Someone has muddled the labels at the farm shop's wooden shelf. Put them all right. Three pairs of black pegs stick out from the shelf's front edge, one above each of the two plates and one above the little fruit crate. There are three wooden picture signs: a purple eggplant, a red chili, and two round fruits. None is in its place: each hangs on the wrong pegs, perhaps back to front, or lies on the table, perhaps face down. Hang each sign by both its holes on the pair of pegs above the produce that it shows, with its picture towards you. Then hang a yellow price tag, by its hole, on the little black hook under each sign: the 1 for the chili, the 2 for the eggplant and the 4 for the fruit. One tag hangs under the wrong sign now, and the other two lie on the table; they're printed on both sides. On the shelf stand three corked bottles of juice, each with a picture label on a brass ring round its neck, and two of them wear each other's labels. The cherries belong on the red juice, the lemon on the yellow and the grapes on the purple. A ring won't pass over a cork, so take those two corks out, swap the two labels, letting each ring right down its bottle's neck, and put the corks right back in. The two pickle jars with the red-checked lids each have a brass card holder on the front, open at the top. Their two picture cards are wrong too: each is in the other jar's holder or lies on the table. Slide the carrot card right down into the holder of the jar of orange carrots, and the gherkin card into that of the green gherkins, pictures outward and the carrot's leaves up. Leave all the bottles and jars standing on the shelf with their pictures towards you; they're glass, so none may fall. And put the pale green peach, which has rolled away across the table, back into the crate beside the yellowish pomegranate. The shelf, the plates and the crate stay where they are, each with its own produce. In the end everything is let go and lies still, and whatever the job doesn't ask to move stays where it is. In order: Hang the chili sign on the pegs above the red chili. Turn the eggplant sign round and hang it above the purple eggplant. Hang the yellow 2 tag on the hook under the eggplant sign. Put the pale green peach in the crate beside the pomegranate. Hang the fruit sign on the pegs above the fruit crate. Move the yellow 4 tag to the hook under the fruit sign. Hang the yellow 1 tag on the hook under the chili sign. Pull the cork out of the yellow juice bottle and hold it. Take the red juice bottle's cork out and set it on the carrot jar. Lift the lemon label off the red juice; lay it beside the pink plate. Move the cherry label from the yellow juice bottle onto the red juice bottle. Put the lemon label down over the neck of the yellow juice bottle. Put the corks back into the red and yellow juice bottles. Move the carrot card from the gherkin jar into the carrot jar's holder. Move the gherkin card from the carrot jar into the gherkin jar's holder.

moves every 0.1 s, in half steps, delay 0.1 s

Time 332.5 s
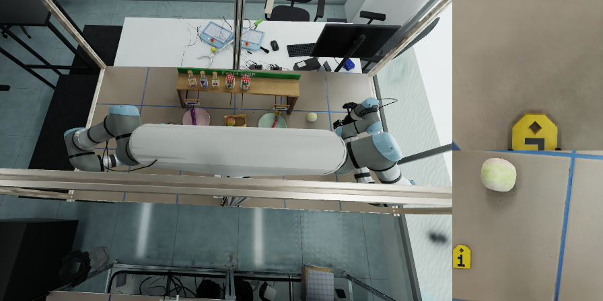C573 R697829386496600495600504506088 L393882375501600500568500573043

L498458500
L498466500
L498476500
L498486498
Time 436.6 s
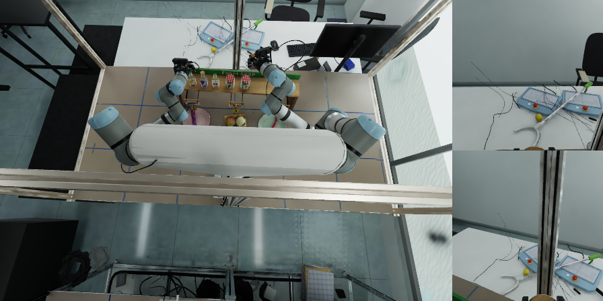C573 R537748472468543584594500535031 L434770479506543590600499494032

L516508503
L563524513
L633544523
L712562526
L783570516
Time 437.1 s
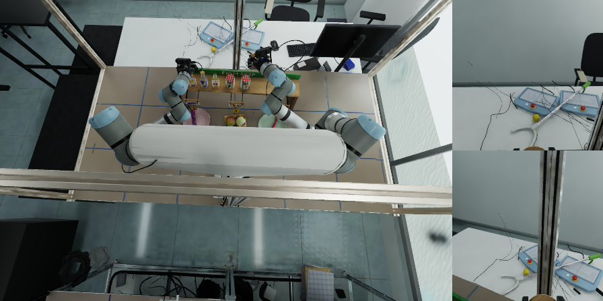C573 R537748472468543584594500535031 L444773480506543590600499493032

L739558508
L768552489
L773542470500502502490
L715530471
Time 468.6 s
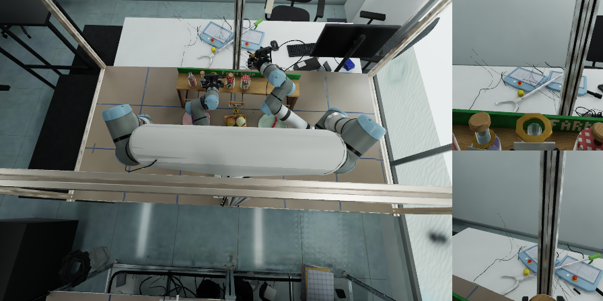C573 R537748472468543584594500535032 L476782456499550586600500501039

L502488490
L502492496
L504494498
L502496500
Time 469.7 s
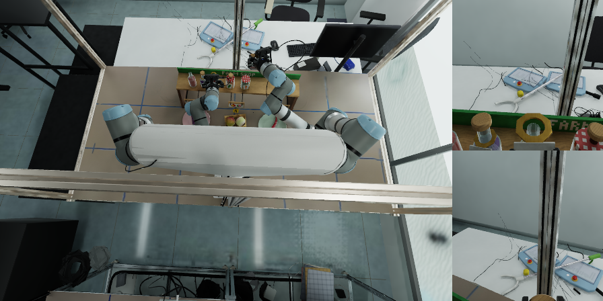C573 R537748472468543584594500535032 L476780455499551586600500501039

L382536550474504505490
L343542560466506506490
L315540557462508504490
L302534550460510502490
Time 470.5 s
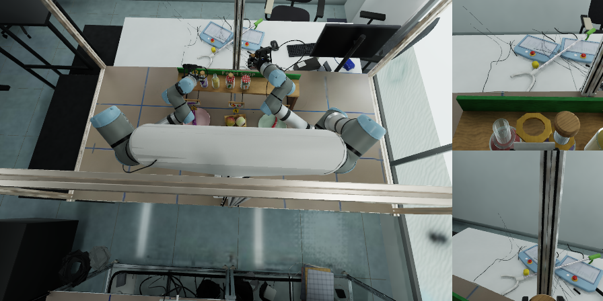C573 R537748472468543584594500535032 L440787465503572570600501494039

L446500501490504498490
L470500499
L484500501
L492502500
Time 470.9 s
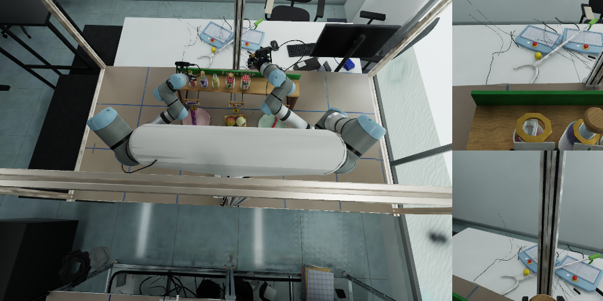C573 R537748472468543584594500535032 L434787465505574567600500493039

L494502500
L496502500
hold
hold
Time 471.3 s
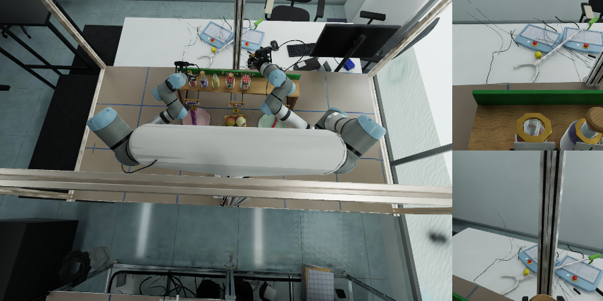C573 R537748472468543584594500535032 L433787465505575566600500493039

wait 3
L502504506
L503510512
L503514518
L505516522500498500490
L505518524
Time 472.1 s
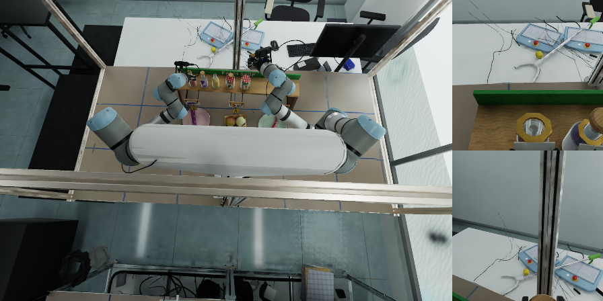C573 R537748472468543584594500535032 L433789467504575566600500493039

L505518526498498502490
L507518526
L507518524
L505514520
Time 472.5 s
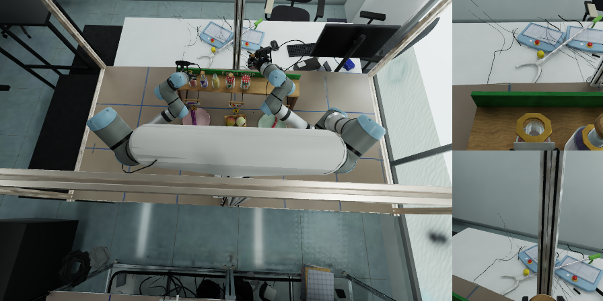C573 R537748472468543584594500535032 L433791470503575566600501494039

L505512512
L504508506
L504508502
L504508500
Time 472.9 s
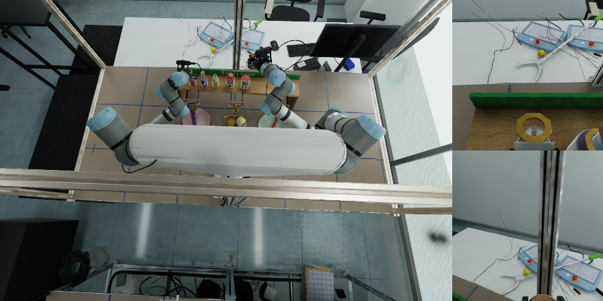C573 R537748472468543584594500535032 L433793471503575566600501494039

L504506498
L502506496
L502506494
L500506494
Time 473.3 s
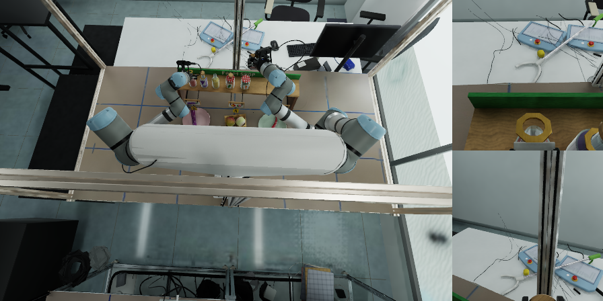C573 R537748472468543584594500535032 L434793471503575566600501494040

L502504494
L502504494
L504504494
L504504492
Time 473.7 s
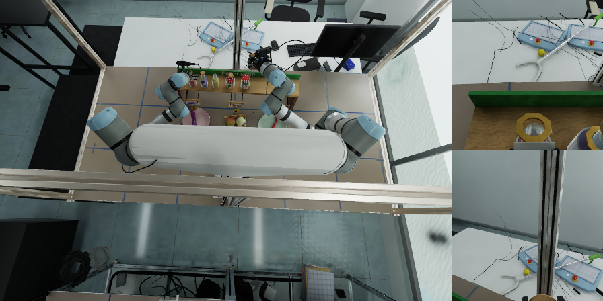C573 R537748472468543584594500535032 L433794471503575566600502494040

L504502492
L502502492
L502502492
L502502494
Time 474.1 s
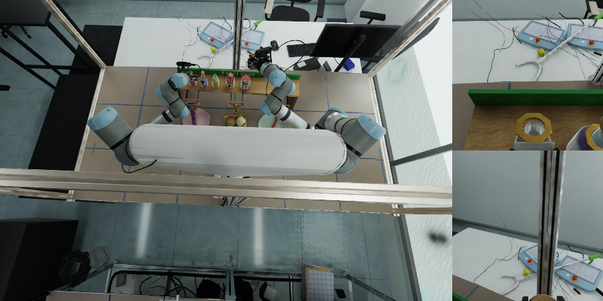C573 R537748472468543584594500535032 L433794470503575566600501494040

L502504494
L502504494
L502506496506500500490
L504506498512500499490
L504508498516500499490
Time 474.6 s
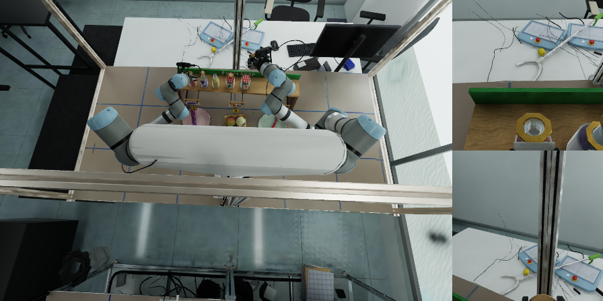C573 R537748472468543584594500535032 L433795469503575567600502494040

L504508500518500499490
L504508500518500499490
L502506500516500497490
L502506500516500497490
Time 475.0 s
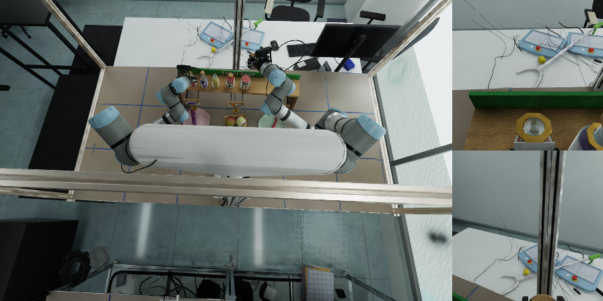C573 R537748472468543584594500535032 L433796470503569572600502494040

L502506500516500497490
L502506500514500499490
L502506502514500499490
L502506502514500499490
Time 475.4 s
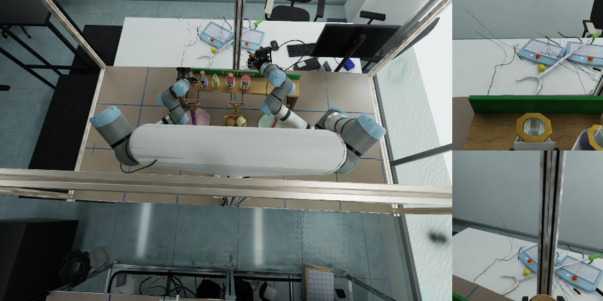C573 R537748472468543584594500535032 L434796470503565576600501495040

L502508502514500499490
L502508502514500499490
L502508502516500499490
L502508502514500499490
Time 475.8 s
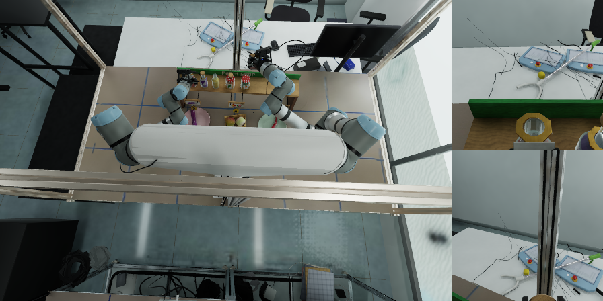C573 R537748472468543584594500535032 L434797470503560580600502495040

L502506502512500499490
L502506500508500500490
L502504500
hold
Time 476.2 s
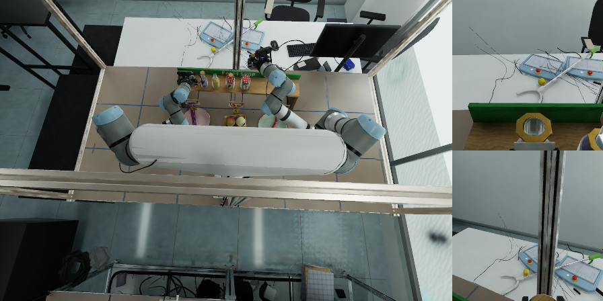C573 R537748472468543584594500535032 L434798470503556583600502495040

hold
hold
hold
hold
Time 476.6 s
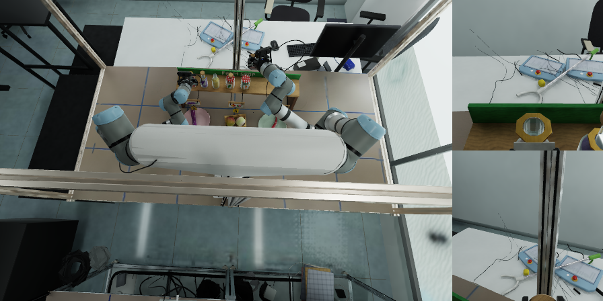C573 R537748472468543584594500535032 L434798470503556583600502495040

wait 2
L498504500
L498510500502502500490
L498514500
L500518502
L500518502504502500490
L500520502
L500520502506500500490
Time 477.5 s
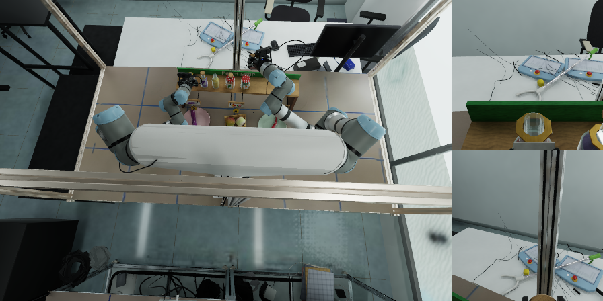C573 R537748472468543584594500535032 L434800471504555584600501494040

L500520502
L500520502
L500518502506500500490
L500514500
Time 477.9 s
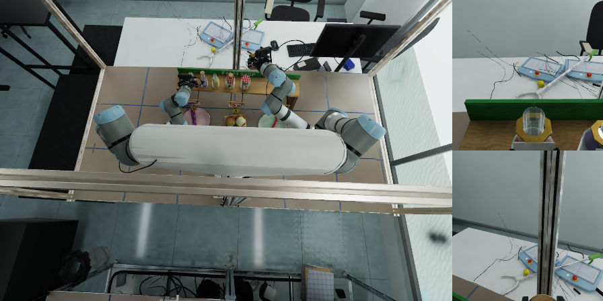C573 R537748472468543584594500535031 L434803471504553585600501494040

L500512500
L500512500
L500512500
L500512500
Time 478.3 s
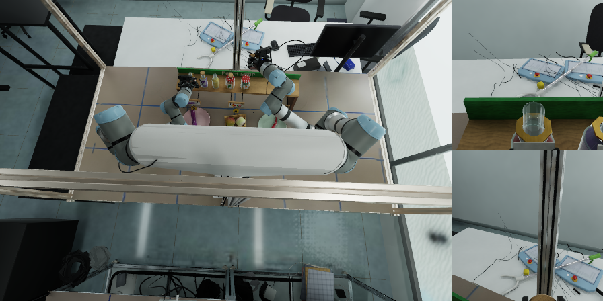C573 R537748472468543584594500535031 L434804471504552585600501494040

L498508500500500500519
L498506500500500500519
L498502500500500500519
L500500500500500500519
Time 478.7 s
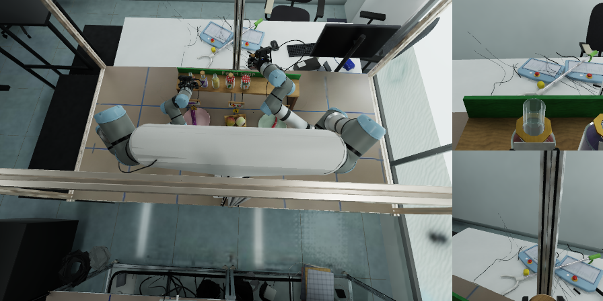C573 R537748472468543584594500535031 L434805471504552585600501494043

L500496494500500500514
L500490490
L499484484
L499478480
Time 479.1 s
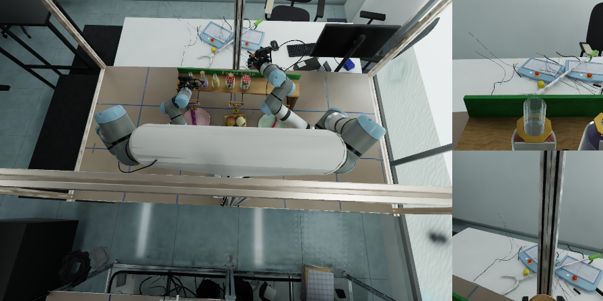C573 R537748472468543584594500535031 L434805470504552585600502494058

L499482484
L499486488
L502492494
L502494496
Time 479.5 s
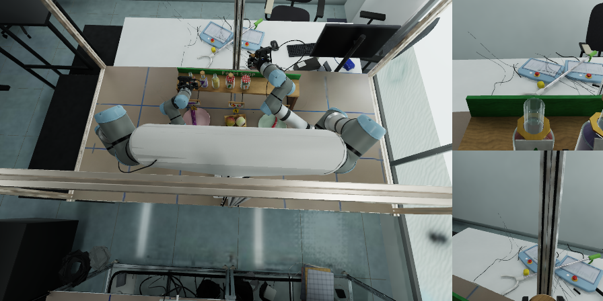C573 R537748472468543584594500535031 L434803468504552585600502494058

L502496498
hold
hold
hold
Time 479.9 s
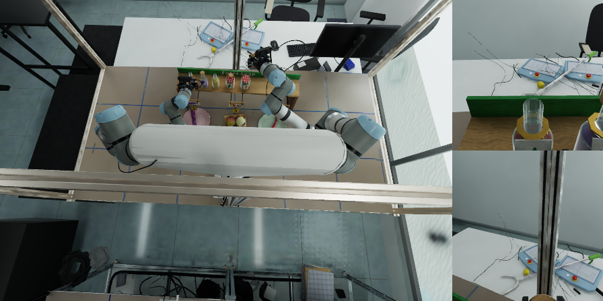C573 R537748472468543584594500535031 L434803468504552585600501494058

hold
L505516476498500500500
L518552415492502500500
L534592330486506501500
L542618252480510503500
L535598284484510503500
L530588258482512503500
